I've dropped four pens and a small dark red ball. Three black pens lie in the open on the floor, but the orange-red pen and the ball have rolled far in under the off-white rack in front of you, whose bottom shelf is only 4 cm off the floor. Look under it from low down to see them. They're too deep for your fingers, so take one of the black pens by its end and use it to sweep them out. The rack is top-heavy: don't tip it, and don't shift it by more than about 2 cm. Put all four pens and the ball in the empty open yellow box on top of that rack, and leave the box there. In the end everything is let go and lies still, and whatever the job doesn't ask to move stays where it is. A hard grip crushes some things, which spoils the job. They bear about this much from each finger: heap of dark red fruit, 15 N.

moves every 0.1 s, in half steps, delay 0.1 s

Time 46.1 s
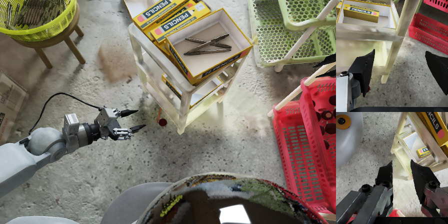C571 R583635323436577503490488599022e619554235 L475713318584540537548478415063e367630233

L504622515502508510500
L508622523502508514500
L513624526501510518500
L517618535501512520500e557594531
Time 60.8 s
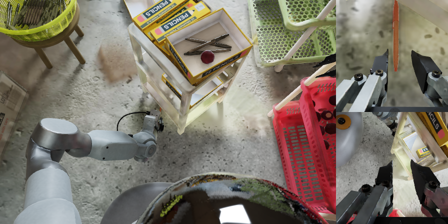C571 R583635323436577503490488599022e619554235 L486797347517577561597497476028e418669287

L498544517
L497534513
L495526512
L498520507e509516487
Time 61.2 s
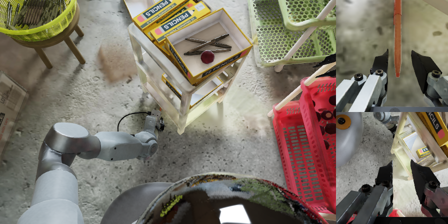C571 R583635323436577503490488599022e619554235 L487804350517577561597497477028e424674285

L499516502e507514486
L500512498
L500506500
L501504498500502500472
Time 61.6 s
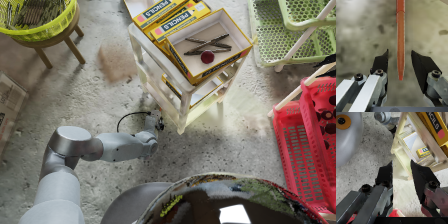C571 R583635323436577503490488599022e619554235 L486807351516577562597498477028e426676283

L501504496498502500472
L500504498498500500482
L500502498500500500493
L500502498500500500493
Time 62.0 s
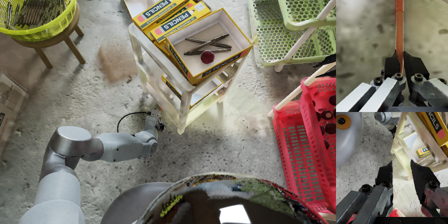C571 R583635323436577503490488599022e619554235 L486807351517577561597498477008e425675283

L500502498500500500493
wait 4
L483492482
L464482466500504500493
L443468446501508498493
L437454438503508495493
L430442429503512495493
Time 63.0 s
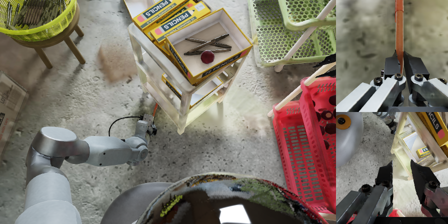C571 R583635323436577503490488599022e619554235 L476803343519576562596498474008e414671281

L432430429502516493493
L441410441502518491493e387424453
L455394452504520491493e392416443
L478376471507522488493
